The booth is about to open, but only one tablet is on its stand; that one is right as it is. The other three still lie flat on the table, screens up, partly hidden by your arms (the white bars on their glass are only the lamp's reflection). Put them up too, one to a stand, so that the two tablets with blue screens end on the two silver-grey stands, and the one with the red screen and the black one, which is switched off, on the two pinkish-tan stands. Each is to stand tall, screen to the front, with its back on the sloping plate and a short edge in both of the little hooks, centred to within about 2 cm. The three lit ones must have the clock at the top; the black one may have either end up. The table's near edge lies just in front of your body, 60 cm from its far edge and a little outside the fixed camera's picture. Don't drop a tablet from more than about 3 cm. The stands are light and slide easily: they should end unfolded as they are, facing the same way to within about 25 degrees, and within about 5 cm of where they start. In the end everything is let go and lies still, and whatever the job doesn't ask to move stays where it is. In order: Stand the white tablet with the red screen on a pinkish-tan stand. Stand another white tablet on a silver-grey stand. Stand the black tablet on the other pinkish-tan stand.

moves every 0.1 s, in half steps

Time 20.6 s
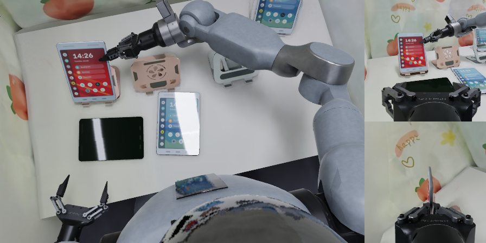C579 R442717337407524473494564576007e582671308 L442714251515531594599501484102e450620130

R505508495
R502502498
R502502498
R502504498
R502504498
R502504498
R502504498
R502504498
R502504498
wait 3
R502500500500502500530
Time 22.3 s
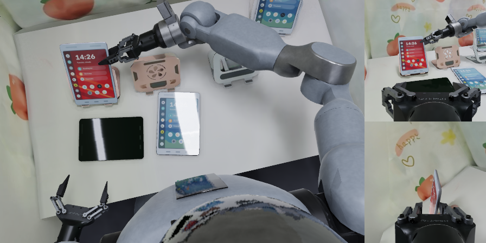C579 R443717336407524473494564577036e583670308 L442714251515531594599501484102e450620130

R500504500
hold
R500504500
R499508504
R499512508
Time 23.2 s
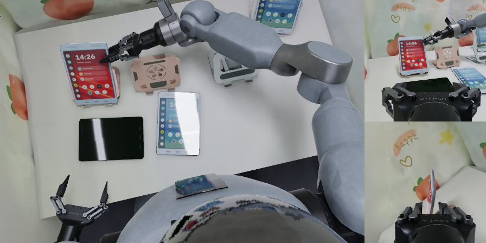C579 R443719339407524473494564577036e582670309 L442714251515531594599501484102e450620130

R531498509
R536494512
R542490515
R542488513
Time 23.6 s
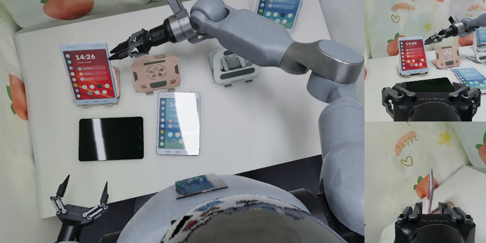C579 R451717341407524473494564577036e587669308 L442714251515531594599501484102e450620130

R531484509493510495495
R516482503487520492495
R512476488483526491489
R514476480481528491492e565496472
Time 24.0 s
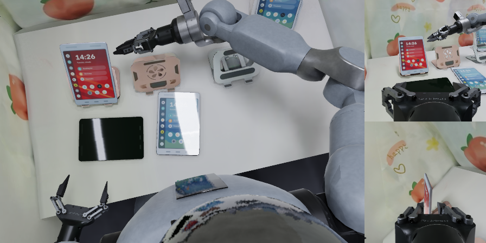C579 R454713342405528486511571569027e597669304 L442714251515531594599501484102e450620130

R514480476481528491488e563492476
R515488472482528487492
R516496468480528488488
R514496468479528490491
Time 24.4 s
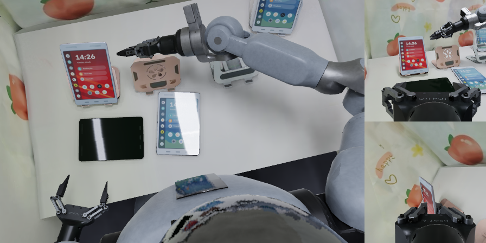C579 R457711339406535503531578554014e607669298 L442714251515531594599501484102e450620130

R516506468479530490491e533506471
R514510466479530490495e529504472
R516522462477530490492
R515524460477530490495
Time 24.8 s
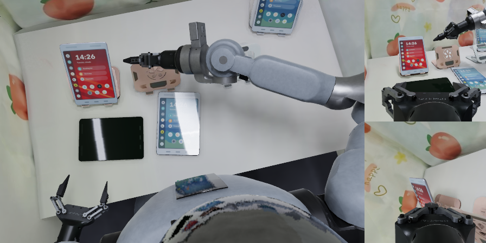C579 R461714335412543519547582532000e612672292 L442714251515531594599501484102e450620130

R516526464477530490500
R514526464477528492500
R514530464477528490500
R514530464477530490500
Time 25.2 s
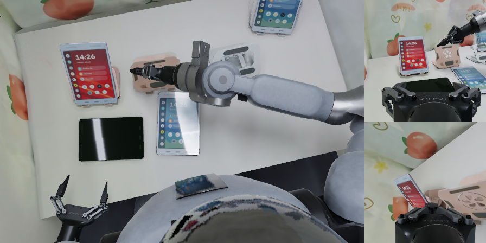C579 R464720329421554530558581507000e612677286 L442714251515531594599501484102e450620130

R512526464477530492500
R514530464477528492500
R514530466477528490500e476538463
R516532468475530490500e471540465
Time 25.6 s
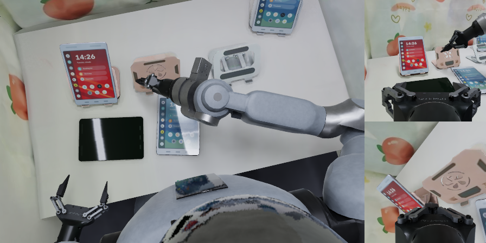C579 R468726324433564537562576481000e608683281 L442714251515531594599501484102e450620130

R514530468477530492500
R515532470477530490500
R516532468475528490500
R514530468477528492500
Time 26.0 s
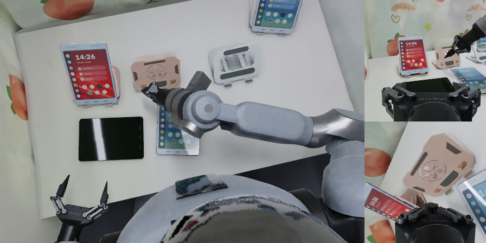C579 R472733319447575539560566455000e602689276 L442714251515531594599501484102e450620130

R517532472477528492500
R513530472479526492500e461534457
R511522484487518494500e465532454
R507520481487514496500
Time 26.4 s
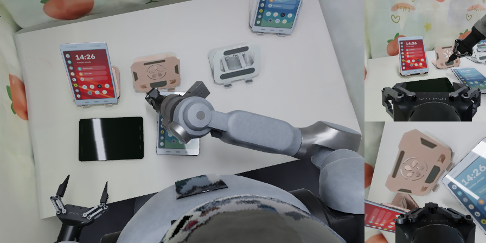C579 R474737314456582537554557438000e595694269 L442714251515531594599501484102e450620130

R510518488487514494500
R508516489488512496500e473520465
R506514491492512497500e473522457
R506514489492508497500
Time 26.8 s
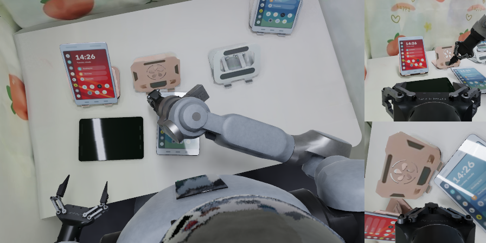C579 R476740313462585535550551430000e591698264 L442714251515531594599501484102e450620130

R504510488492506497500
R507512493492510497500e480512472
R507512493492510497500e476514463
R504512488492506499500
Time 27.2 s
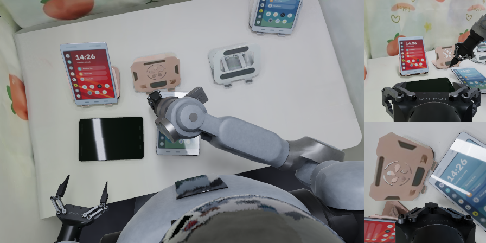C579 R477741312465588534547547425000e587699260 L442714251515531594599501484102e450620130

R503506494
R503504496
R503504496
R502504498
R502504498
hold
R501502496
R501502496
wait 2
R499502496500492500500
R499502494498484500500
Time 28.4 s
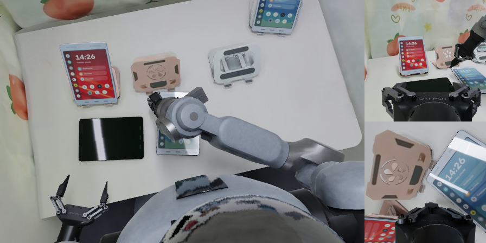C579 R477742310464588531549546426000e588699260 L442714251515531594599501484102e450620130

R501502492496476497500
R503500494497472495500
R505500493495478493500
R507498493495484491500
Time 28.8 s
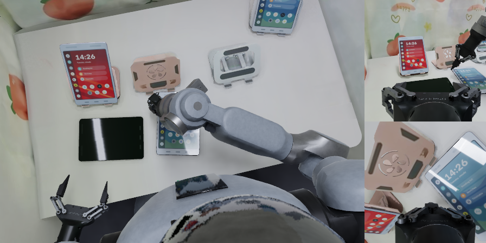C579 R477743307463591521563541434000e590698265 L442714251515531594599501484102e450620130

R502514498499490496500e510486536
R500534502e518488523
R510542504
R506532499
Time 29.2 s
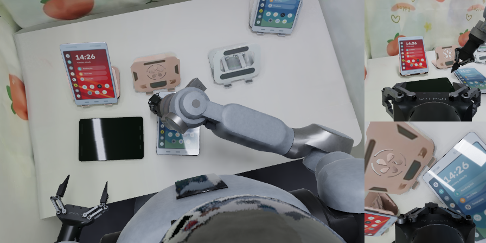C579 R478748307463591520565540436000e592696268 L442714251515531594599501484102e450620130

R509520497
R515512496e519490509
R524506502498500498500e524486516
R531500507499502496500
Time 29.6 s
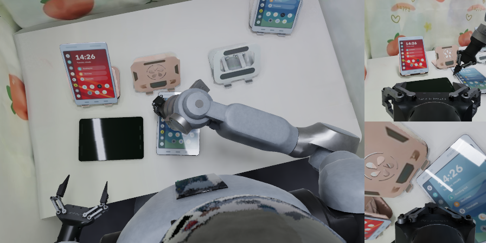C579 R481750307464591519565539435000e595695269 L442714251515531594599501484102e450620130

R537498508499502494500
R541500509497504491500
R543500509497504491500
R541498509497504491500e525482522
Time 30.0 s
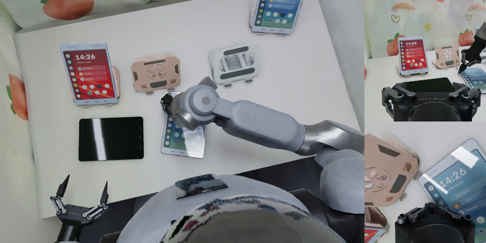C579 R489750308470594518566534433000e599693270 L442714251515531594599501484102e450620130

R537500506497502493500e522480524
R532500505497500493500
R516492503
R499480504
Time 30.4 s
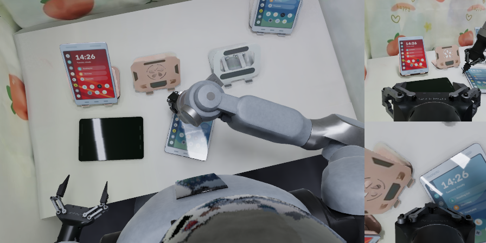C579 R494749308473595516567530432000e602690273 L442714251515531594599501484102e450620130

R492470513501510506500
R488466520502518514500e510496500
R493472527499526516500e513500486
R501478533497532516500
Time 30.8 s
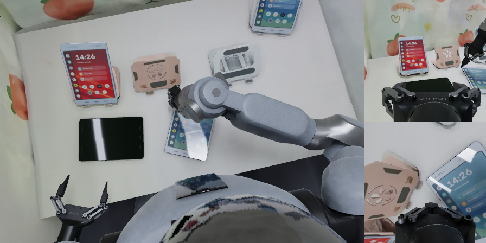C579 R492744313468593520553535423000e602690272 L442714251515531594599501484102e450620130

R499486528496528513500
R499494520497520508500
R499496518497516506500
R500498514497512504500e483518471
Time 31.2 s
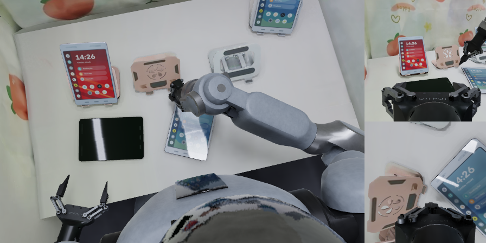C579 R492742317466591523540536415000e602692268 L442714251515531594599501484102e450620130

R500500514497512504500e477520470
R498502512495514503500
R502502514496514501500
R500500510498506502500
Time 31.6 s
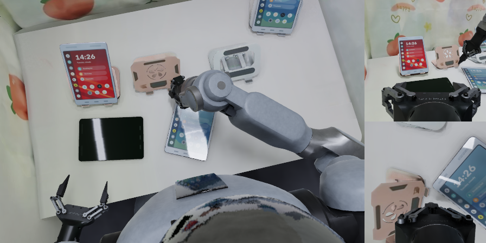C579 R492742319466591523532534412000e598695264 L442714251515531594599501484102e450620130

R499498506e490506488
Re492506488
hold
hold
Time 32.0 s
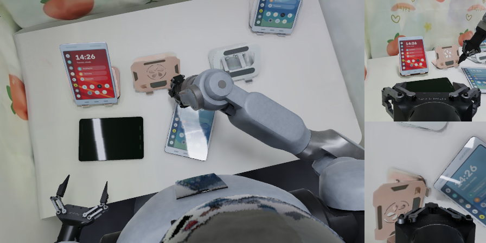C579 R492742320466591523531534412000e598696263 L442714251515531594599501484102e450620130

hold
R505520497502500502500
R507538493503498505500
R510542489
R509532495e492510462
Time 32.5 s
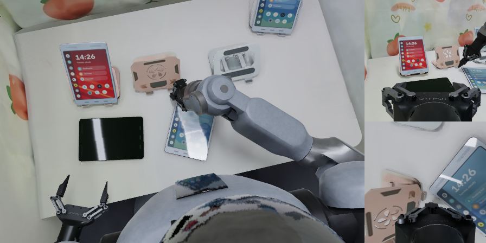C579 R493748319464590524532537413000e600696258 L442714251515531594599501484102e450620130

R510518500e490510466
R511512494
R525504498500500498500
R536500500500498498500
